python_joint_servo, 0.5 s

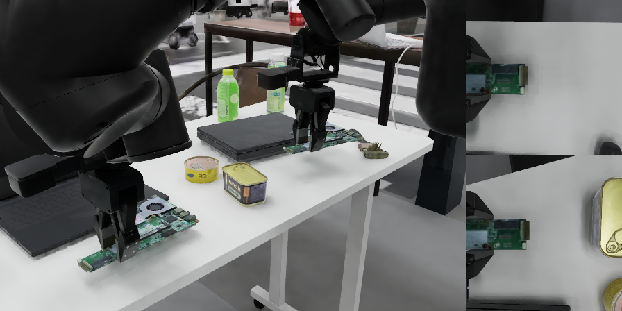R joints -54 -43 82 -115 -12 80 44, 371 -176 74, 0 1 -100, 98 -20 0, 36. L joints -21 56 -57 -113 153 -52 69, 347 297 37, 0 0 -100, 100 6 0, 36. Camera -190 567 413, 68 -63 -37, -68 -73 0
right.servo_j([-0.938, -0.752, 1.437, -2.012, -0.214, 1.402, 0.761])
right.gripper.move(0.036)
left.servo_j([-0.368, 0.978, -0.991, -1.965, 2.677, -0.899, 1.206])
left.gripper.move(0.036)

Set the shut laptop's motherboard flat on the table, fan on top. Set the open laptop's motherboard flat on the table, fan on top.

right.servo_j([-0.863, -0.723, 1.444, -1.923, -0.194, 1.321, 0.713])
right.gripper.move(0.020)
left.servo_j([-0.348, 0.942, -1.003, -1.903, 2.681, -0.875, 1.165])
left.gripper.move(0.020)
